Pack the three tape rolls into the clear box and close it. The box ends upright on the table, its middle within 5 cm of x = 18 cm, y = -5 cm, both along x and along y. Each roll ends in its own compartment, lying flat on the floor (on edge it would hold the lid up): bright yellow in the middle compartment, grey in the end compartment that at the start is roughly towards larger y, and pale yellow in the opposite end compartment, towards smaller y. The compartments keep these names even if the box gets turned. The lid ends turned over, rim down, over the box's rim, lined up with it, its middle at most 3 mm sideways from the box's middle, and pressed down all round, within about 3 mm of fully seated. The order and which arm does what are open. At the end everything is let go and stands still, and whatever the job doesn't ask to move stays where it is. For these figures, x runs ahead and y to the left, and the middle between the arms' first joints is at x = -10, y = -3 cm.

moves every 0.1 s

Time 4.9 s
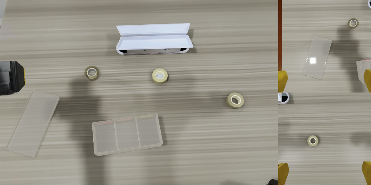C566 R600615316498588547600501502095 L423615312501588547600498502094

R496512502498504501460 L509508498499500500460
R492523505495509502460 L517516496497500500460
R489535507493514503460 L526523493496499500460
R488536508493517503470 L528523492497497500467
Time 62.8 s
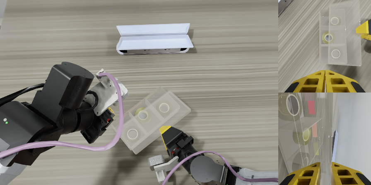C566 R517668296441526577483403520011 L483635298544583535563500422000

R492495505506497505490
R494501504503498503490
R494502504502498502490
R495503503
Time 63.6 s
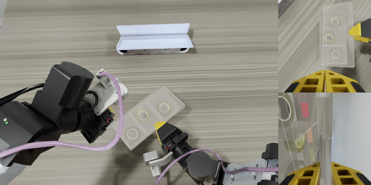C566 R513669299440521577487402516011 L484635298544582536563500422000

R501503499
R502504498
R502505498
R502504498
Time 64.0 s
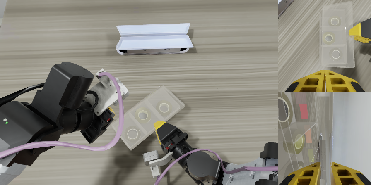C566 R513669299439520577487402515011 L484635298544582536563500422000

R503504499
R503504499
R503504499
R502503499
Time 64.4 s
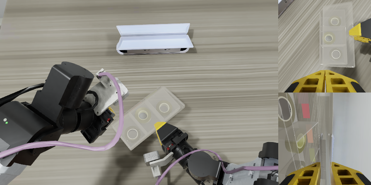C566 R513670299439521577486402515011 L484635298544582536563500422000

hold
hold
hold
R501503499500499500490
R501506498501498500490
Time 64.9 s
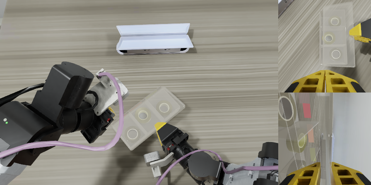C566 R514670298439521576486402516011 L484635298544582536563500422000

R501508498 L500511495498501502500
R500507499 L501522491496501504500
R500504499 L500533487494500507500
R500503500 L501536487495500508500
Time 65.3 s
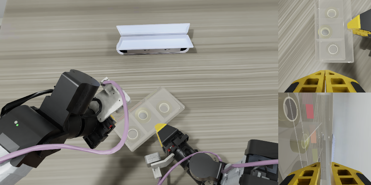C566 R514672298438519576487402515011 L484642294541586530562498421000

R500503500 L499536489496499508500
R500503500 L498536490496498508500
R499508501496500496536 L499535491496498508500
R499514502492501493536 L500535491496498508500
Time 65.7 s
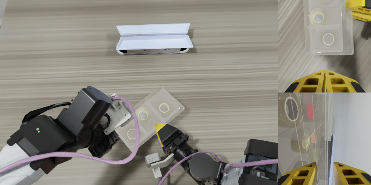C566 R514673298438521576485402515033 L484654289535591524561498421000

R498518503489502490525 L500537491496498509500
R496517503487503490500 L499539491495497509500
R497515502489502492500 L499539493496497509500
R501514500492502494500 L499535496497497508500
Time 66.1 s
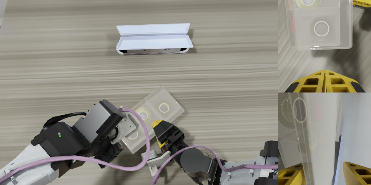C566 R512675299441530575480405522046 L484665285529594519561497421000

R503512499494501495500 L499525500499498506500
R506508495496501498500 L500521503500498504500
R508504492497501499500 L501518504501498502500
R509503489 L501519503
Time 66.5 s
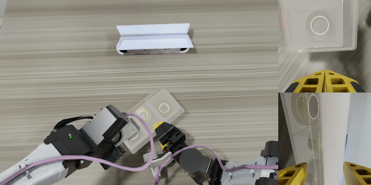C566 R515678298442536574476407526046 L484673284526595517562498421000

R507500492 L500515502
R505499493 L500512504
R506498495 L500511504501499503500
R507498494 L499513503501500503500
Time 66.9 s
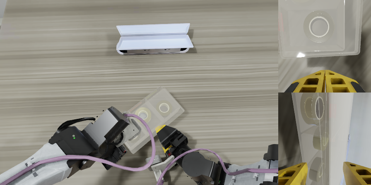C566 R516679295442537572475407527046 L485675284526595518562498421000

R507498494 L498514502500500504500
R507498494499503501500 L498513502500500504500
R506497494500503502500 L499512502500499503500
R505497497500503502500 L498510502500500503500
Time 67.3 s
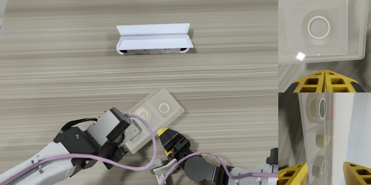C566 R517679293442537572475407527046 L486678285526595518562498421000

R504498499500503502500 L497508501500500503500
R503497501499503502500 L497506501500500504500
R502497500 L496505500500500504500
R502498500 L496505500500499504500
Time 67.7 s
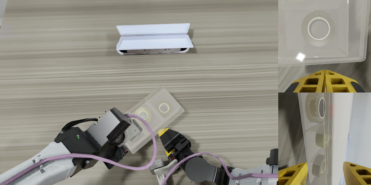C566 R517679293442536573476407527046 L486679285526595518562498422000

R502499500 L496505500500500504500
R502500500 L496505499500500503500
R502502500 L497503499
R502501500 L498501499
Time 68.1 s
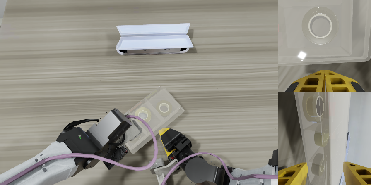C566 R518678293443536574478407528046 L485680285524595518562499422000

hold
hold
hold
hold
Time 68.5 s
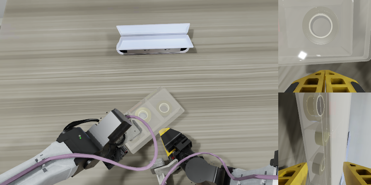C566 R518678293443536574477407528046 L485680285524595519562500422000

hold
hold
R499500500501499500460 L502500502
R500500500501499500460 L505500504
R499500500501499500476 L508500506
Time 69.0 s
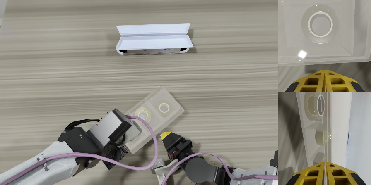C566 R518679293443536574477407528002 L485681285523596518562500422000

L511498509
L514494512
L515492514502499498500
L516492515502499497500
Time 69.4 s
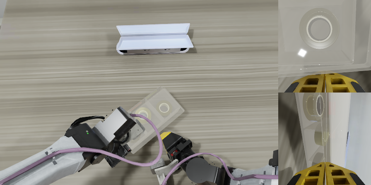C566 R518678293443535574477407527000 L486682286521596516562500421000

L516493515502499497500
L512494511502499497500
L510493509502499497500
R497500504 L509492509503499497500
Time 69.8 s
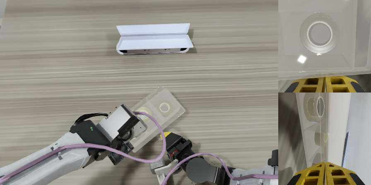C566 R518678293443535574477406527000 L488682287521597516562500421000

R495500508 L509492509503499497500
R492500511 L503489503503500497500
R491498513 L496485498503500497500
R490497513 L495476497503500497500
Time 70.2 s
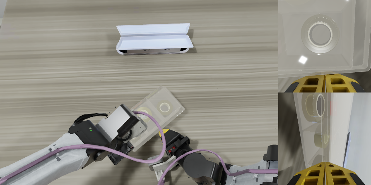C566 R517679296443536574476407527000 L488681287521596516562500422000

R490497513 L494469496
R490497514 L500473503
R490498514 L508476512
R492498509 L516485521
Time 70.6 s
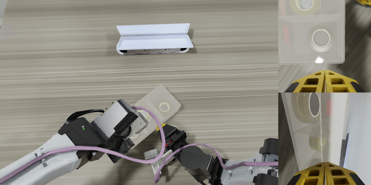C566 R515679300443536574477407527000 L490671289525595519562500422000

R495498505 L520496525
R497498503 L521502528
R497499503 L522502530
R504497493498501499500 L524499533
